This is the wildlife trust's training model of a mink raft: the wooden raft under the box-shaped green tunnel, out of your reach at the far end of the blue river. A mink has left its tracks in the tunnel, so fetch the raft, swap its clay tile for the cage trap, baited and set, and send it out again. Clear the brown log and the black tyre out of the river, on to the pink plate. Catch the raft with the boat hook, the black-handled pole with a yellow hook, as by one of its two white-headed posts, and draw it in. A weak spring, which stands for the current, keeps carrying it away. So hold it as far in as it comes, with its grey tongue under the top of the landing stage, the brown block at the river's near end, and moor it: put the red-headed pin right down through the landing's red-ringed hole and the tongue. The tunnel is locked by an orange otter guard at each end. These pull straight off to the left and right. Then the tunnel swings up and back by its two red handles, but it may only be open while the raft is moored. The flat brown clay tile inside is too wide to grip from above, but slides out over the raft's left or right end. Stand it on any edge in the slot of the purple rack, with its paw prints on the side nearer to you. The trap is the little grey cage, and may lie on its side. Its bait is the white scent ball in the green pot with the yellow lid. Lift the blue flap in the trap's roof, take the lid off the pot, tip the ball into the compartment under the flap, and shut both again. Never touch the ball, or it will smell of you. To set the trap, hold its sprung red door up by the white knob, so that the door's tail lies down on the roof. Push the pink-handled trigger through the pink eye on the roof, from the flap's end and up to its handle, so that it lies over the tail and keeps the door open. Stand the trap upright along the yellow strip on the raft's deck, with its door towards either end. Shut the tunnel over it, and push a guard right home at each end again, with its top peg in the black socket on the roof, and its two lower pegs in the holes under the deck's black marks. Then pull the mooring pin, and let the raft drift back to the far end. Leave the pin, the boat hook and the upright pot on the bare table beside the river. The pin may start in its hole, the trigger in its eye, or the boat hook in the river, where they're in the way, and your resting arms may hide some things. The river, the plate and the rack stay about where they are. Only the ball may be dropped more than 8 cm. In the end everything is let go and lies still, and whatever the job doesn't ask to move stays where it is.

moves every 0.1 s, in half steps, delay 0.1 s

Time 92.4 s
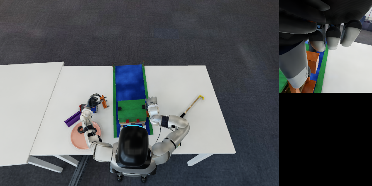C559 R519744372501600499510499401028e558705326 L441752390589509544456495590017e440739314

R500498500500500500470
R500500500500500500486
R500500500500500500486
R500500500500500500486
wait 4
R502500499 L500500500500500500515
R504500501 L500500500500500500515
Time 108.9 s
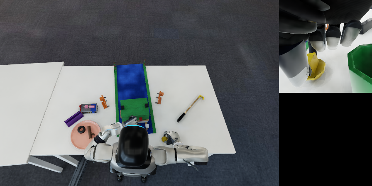C559 R546772329460592498504500400025e574702291 L491756352494585552599500511017e439742302

L502500499500500500486
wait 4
R500500500500500500517 L500496500
R500500500500500500517 L501492502
R501490502499500503514 L499482504
R501480504 L500474506
R501458508499502504500 L499466511
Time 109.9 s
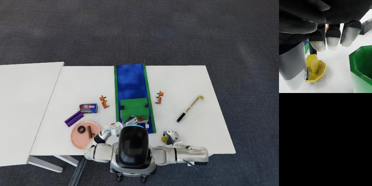C559 R546770329460592498505500400034e574700290 L491754352494586551599501511017e438742304

R502442512500504506500 L498460515e489480533
R502424539501516523500 L499458517e488478535
R502416565501526537500 L499460517
R507440594504536553500 L499464517
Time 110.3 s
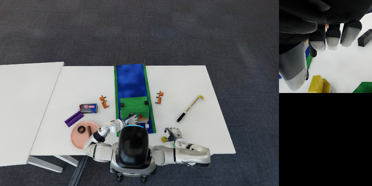C559 R546758335450587501499501400034e573695290 L491749355493586551599501511017e437739309

R514470611505542561500 L500464519
R516490579503532543500 L498464521
R519490540504520518500 L498464521
R512492513503508503500 L497464524
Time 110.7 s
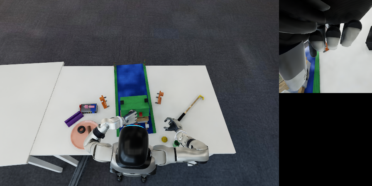C559 R546755347430571512482499402034e573699292 L491744358493586551599501511017e437736314

R509494510 L498464526
R509494508 L496464528
R507494508 L497464530
R504496507 L496464535
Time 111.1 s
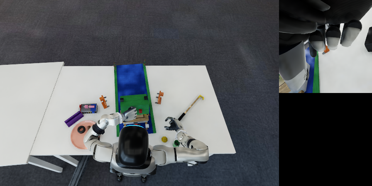C559 R547755348430570513481499402034e573699293 L490740361493586551599501511017e437733319

R504498505 L497464537
L496464541
L495464544
L495464550
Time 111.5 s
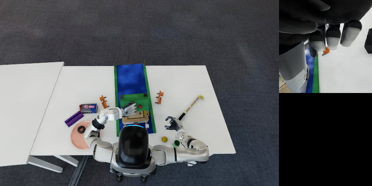C559 R548755348430570514480500402034e573698293 L490735368493585552599501511017e438729324

L495464556
L493466563
L492470568503500497490
L494476573505500496490
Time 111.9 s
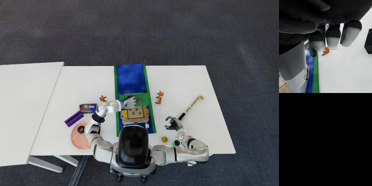C559 R548755349430570514480500402034e573698293 L488731377494586551599501511017e440723329

L492482576
L492490576
L494496573
L493504569
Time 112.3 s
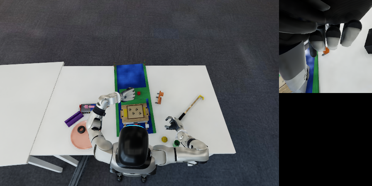C559 R548755349430570514480500402034e573699293 L487731390495586551599500511017e443718334

L493510565
L495512556
L494514548
L496506528e509476510
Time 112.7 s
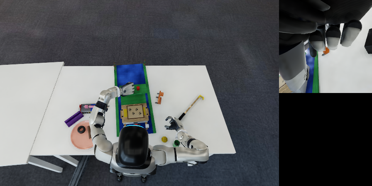C559 R548755349430570514480500402034e573699293 L486733400495585552599499511017e447713337

L500500513e501482504
L501496504
L501494502
L500492500
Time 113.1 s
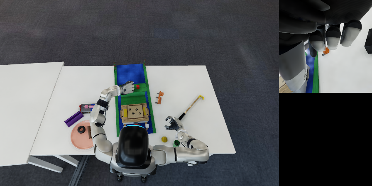C559 R548755349430570514480500402034e573699293 L486734402494584553599500511017e448711338

L500492500
L500492500
L500492500
L499494503
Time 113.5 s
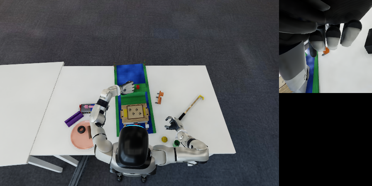C559 R548755349430570514480500402034e573699293 L486734401494585552599500511017e448711338

L501494502
L499494503
L499494503
L499494503
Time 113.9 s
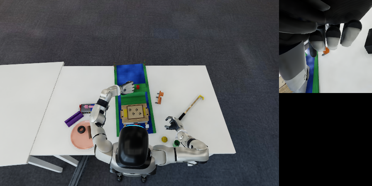C559 R548755349430570514480500402034e573699293 L486734401494585552599500511017e448711338

L499494503
L499494503
L499496503504500499518
L499496503504500499518
L501494502503500501511
L499506498
L501510497
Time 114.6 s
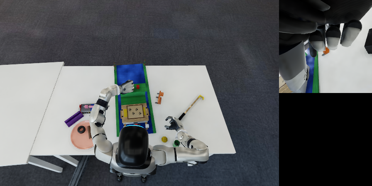C559 R548755349430570514480500402034e573699293 L486732402495584554599499511027e448711338

L501510497
L499508498
L501500496
L500490494
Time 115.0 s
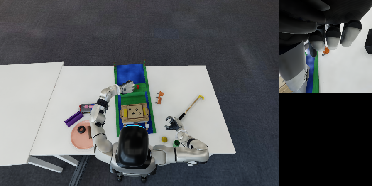C559 R548755349430570514480500402034e573699293 L486733402494584553599500511027e448710338

L503474489499498498500
L503460484
L511450469498494492500
L516448457493488492500
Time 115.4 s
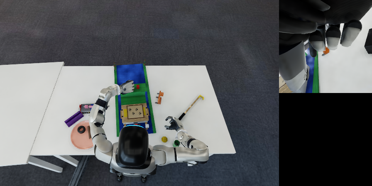C559 R548755349430570514480500402034e573699293 L486729399491585552599501514027e447710338

L522446445493486490500e483502493
L523448440491484490500e487504493
L530454436488478487500
L535460437487474485500
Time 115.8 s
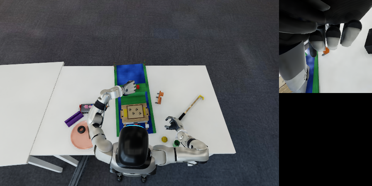C559 R548755349430570514480500402034e573699293 L489720390488588547597499526027e446711337

L536462436486468481500
L536464436484464482500
L541474437479452479500
L544482440476444478500
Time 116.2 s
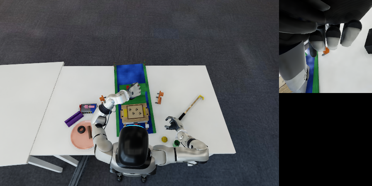C559 R548755349430570514480500402034e573699293 L497715379487593536588494547027e452715338

L545492450476442478500
L539502463479442481500
L530516476483450485500
L522526485488458487500e511474507
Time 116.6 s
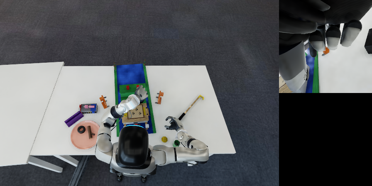C559 R548755349430570514480500402034e573699293 L506714371490598518569494572027e462715340

L520534491488464489500
L524542490486468490500
L527564492484474490500
L521576500487472492500
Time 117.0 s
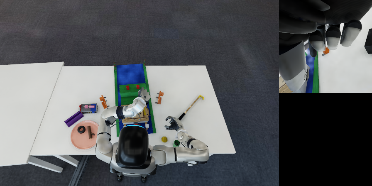C559 R548755349430570514480500402034e573699293 L509720369492599511553495585027e465711340

L519596509489474491500
L520606517493472492500
L520616523496474493500
L519616526498476494500
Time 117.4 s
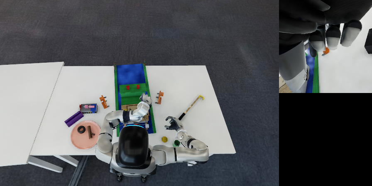C559 R548755349430570514480500402034e573699293 L514740370496600501540501592027e470719338

L516610524498478494500
L512604525499480496500
L505564517501486497500
L501528508502494499500
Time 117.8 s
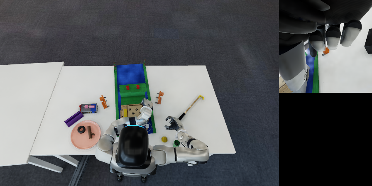C559 R548755349430570514480500402034e573699293 L517758373498600498530502595027e475727332

L499504504
hold
hold
hold
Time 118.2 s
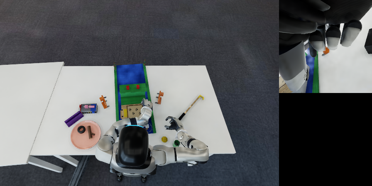C559 R548755349430570514480500402034e573699293 L516758374499600500529501596027e477728331

hold
hold
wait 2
L500498500500500500470
L500498500500500500470
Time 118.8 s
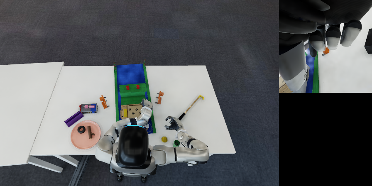C559 R548755349430570514480500402034e573699293 L516758373498600500529501596007e476728331

hold
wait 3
L501504502
L501510502
L501522502
